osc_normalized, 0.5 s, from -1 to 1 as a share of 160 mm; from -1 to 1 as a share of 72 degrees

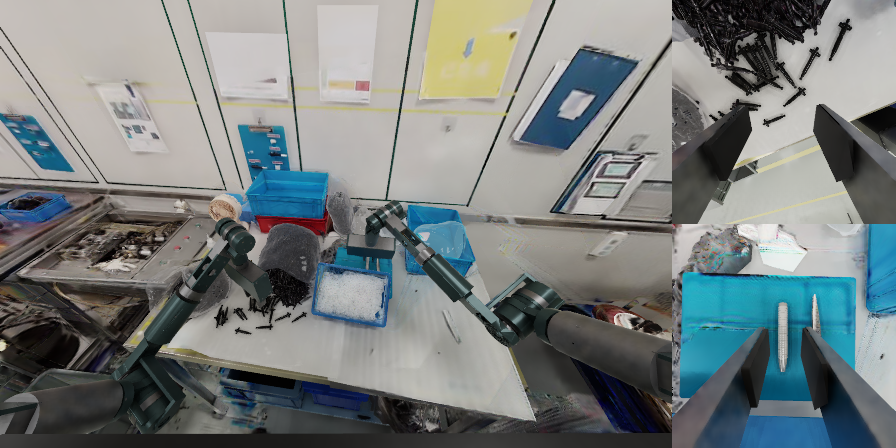R 682 -117 122, 41 -8 -91, -17 -99 1, 24. L 506 252 138, 1 0 -100, -60 -80 -1, 52. Base. Camera 105 -2 755, 77 1 -63, 0 -100 -1

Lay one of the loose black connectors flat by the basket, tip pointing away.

[-0.247, -0.474, 0.469, 0.008, -0.011, 0.005, 0.27, -0.161, 0.004, -0.392, 0.004, -0.004, -0.622, 0.40, 0.000, 0.000, 0.002]
